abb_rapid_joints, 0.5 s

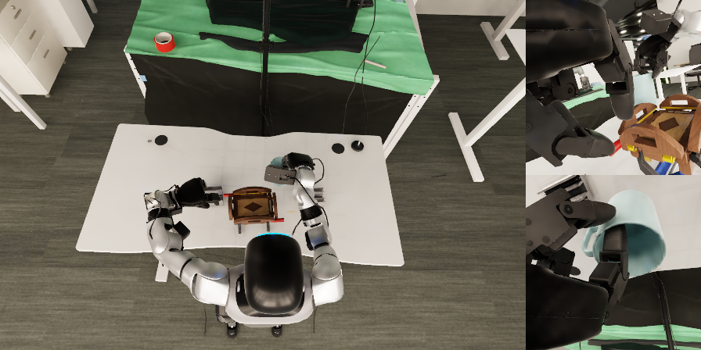R joints -48 -11 13 13 -65 29 51, 389 -67 202, -5 25 -97, 98 21 0, 3, tips 5 79 127, 4 90 122, -44 44 62. L joints -46 56 -25 49 92 -82 73, 294 180 189, 30 -45 -84, -6 87 -48, 24, tips 17 -65 130, 16 -93 132, -33 -36 59. Camera -133 37 1129, 50 -3 -87, -1 -100 2
T_ROB_R: MoveAbsJ [-48.4,-11.2,12.8,13.4,-65.2,29.3,50.6], vmax, fine, tool0;
T_ROB_R: g_MoveTo 2.6;
T_ROB_R: Set_thumb [5.1,79.0,126.8];
T_ROB_R: Set_index [3.9,89.7,122.4];
T_ROB_R: Set_middle [-43.6,44.5,62.1];
T_ROB_L: MoveAbsJ [-45.6,55.9,-25.1,48.9,91.7,-82.0,73.1], vmax, fine, tool0;
T_ROB_L: g_MoveTo 23.7;
T_ROB_L: Set_thumb [16.6,-64.8,129.7];
T_ROB_L: Set_index [16.0,-93.3,132.0];
T_ROB_L: Set_middle [-32.8,-36.5,59.0];

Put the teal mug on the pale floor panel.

T_ROB_R: MoveAbsJ [-56.6,-13.9,12.5,2.2,-59.3,24.9,69.0], vmax, fine, tool0;
T_ROB_R: g_MoveTo 0.0;
T_ROB_R: Set_thumb [5.0,78.8,126.8];
T_ROB_R: Set_index [3.8,89.9,122.5];
T_ROB_L: MoveAbsJ [-45.7,55.9,-25.2,48.8,91.9,-82.0,73.1], vmax, fine, tool0;
T_ROB_L: g_MoveTo 30.8;
T_ROB_L: Set_thumb [16.7,-65.2,129.6];
T_ROB_L: Set_index [16.1,-92.9,131.8];
T_ROB_L: Set_middle [-32.8,-36.5,58.9];
